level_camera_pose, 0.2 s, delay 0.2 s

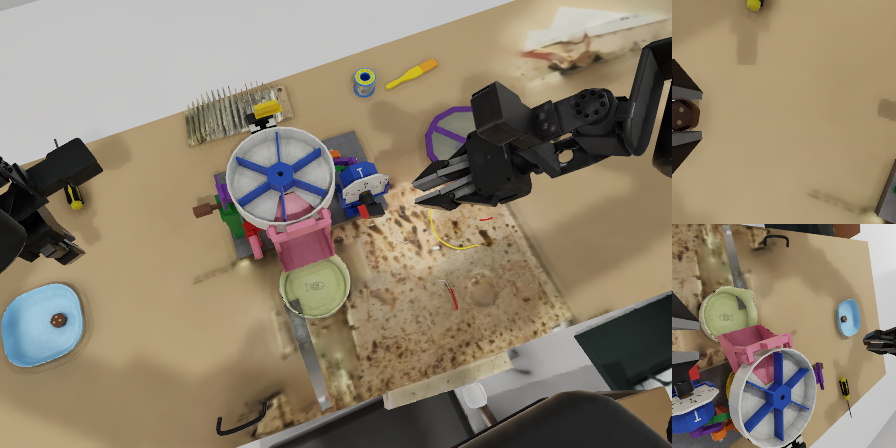R 121 541 255, -72 69 -4, -8 -2 100, 17. L -411 664 219, 0 100 1, 66 1 -75, 24. Camera 822, 0 93 36, 100 0 0
R530635314428569496492498600017 L397666305500600501566501425024

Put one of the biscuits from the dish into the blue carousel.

R530635314428569496492498600018 L419657318499600505548505412000
